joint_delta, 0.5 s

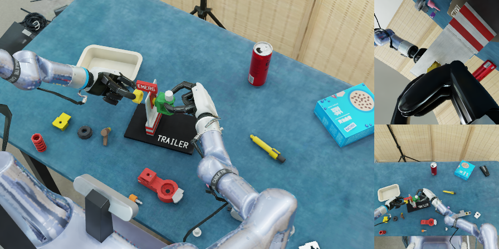R joints 62 -113 39 -59 -65 22 -338, 454 139 153, -26 96 -1, 96 26 -4, 31, tips -23 93 115, -43 116 139, -31 76 72, -48 78 65, -63 79 55. L joints -31 -70 -29 -82 -68 -1 68, 429 231 130, 26 -97 0, 74 20 -65, 32, tips 10 93 116, 31 119 140, 28 79 84, 44 75 72, 59 76 62. Camera -125 -304 1135, 46 31 -83, 55 -83 0

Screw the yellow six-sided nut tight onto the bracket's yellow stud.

R521508471510507519529469t500500500i500501500 L500500500500500500500468t500500500
